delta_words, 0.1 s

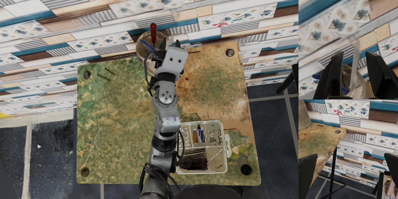R 267 677 101, -41 28 87, 91 6 42, 82. L -98 609 315, 10 18 98, 89 43 -17, 28. Camera 870, -25 94 25, 97 25 0

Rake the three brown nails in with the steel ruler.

L down 3 away 10 tipright 1 close 4
